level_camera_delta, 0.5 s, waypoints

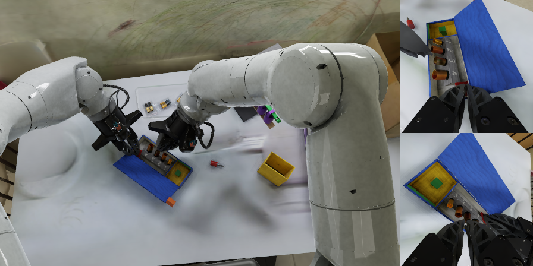R -82 806 260, -48 83 -29, -86 -51 -5, 6. L -162 836 253, 37 84 -41, -75 1 -66, 0. Camera 864, 2 94 35, 100 -2 0

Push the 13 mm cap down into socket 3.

R493507497500499501499 L499502500500499500500
